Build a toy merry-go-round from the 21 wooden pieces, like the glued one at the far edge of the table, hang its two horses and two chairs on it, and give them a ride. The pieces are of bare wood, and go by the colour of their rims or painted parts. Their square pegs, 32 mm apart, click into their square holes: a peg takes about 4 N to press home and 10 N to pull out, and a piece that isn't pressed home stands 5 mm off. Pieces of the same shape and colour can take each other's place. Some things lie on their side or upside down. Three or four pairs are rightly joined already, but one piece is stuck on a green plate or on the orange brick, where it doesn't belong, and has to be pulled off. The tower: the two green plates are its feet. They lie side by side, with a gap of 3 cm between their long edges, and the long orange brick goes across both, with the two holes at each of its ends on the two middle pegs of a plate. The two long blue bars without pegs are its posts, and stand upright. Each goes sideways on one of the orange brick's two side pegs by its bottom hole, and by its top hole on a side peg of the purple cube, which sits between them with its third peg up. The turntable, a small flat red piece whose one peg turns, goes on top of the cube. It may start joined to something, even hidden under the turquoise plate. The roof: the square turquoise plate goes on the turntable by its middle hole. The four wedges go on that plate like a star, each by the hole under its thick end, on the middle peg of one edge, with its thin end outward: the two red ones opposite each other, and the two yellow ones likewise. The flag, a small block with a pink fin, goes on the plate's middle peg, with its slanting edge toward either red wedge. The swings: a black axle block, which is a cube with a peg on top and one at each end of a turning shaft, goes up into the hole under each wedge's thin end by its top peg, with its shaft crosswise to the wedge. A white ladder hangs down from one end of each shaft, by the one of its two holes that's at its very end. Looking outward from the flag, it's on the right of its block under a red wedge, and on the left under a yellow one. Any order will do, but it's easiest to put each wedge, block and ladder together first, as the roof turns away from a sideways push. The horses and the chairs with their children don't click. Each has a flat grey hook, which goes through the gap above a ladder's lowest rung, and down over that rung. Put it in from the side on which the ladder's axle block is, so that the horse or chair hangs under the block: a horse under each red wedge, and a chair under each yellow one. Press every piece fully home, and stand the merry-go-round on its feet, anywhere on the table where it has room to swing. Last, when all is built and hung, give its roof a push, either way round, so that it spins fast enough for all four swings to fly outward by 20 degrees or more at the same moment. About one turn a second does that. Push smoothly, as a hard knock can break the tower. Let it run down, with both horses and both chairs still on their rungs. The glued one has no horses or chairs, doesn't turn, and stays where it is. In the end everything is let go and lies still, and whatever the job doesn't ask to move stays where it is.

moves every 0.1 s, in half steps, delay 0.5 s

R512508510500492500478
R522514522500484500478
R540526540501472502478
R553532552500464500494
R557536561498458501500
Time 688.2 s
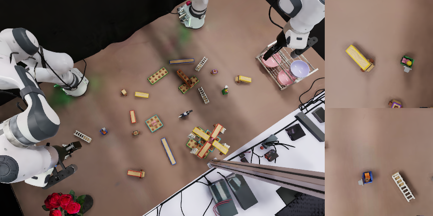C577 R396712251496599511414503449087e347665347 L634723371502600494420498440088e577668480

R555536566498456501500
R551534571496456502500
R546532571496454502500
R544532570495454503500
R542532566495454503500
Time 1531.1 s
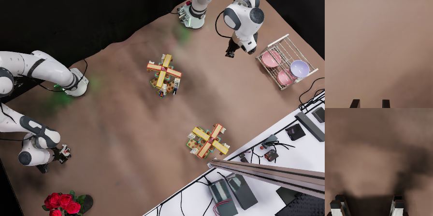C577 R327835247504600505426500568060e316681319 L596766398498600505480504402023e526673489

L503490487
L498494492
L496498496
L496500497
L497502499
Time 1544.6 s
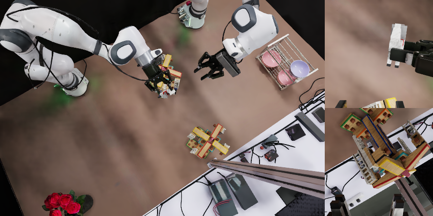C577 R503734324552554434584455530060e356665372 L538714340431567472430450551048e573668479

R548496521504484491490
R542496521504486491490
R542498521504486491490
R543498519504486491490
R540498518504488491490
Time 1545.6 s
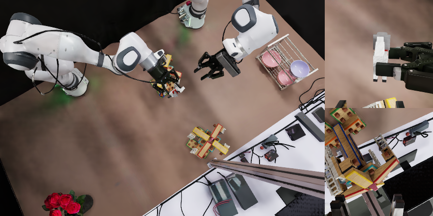C577 R513734326565552444576454546060e360666355 L538714340431567472430450551048e573668479

R521498510504496494490
R516500505
R507502501
R502500499
hold
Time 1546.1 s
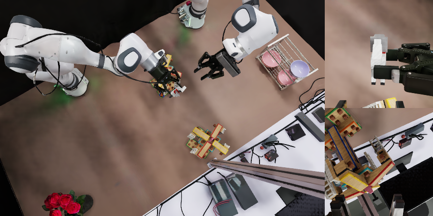C577 R516734326567551446574453547060e361667352 L538714340431567472430450551048e573668479

R497496499
R496494502
R496496500
R495496498
R496496497
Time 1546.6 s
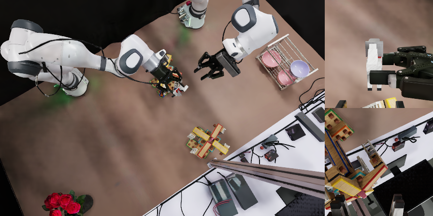C577 R518734327569551449572450548060e363668349 L538714340431567472430450551048e573668479

R496496497
R496496497
R496496497
R497496499
R496496500
R496496500
R496496500
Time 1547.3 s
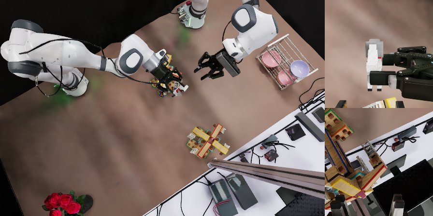C577 R518734328569551449572450548060e363668349 L538714340431567472430450551048e573668479

R496496500
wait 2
R497504499
R497506499
R497506499
R497506499
R497506499
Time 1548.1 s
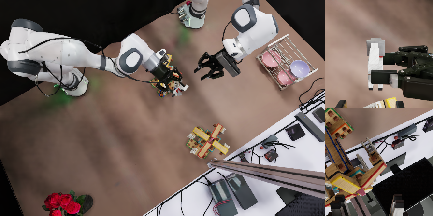C577 R518733328569550448572450548060e362668349 L538714340431567472430450551048e573668479

R499504498
hold
hold
hold
hold
hold
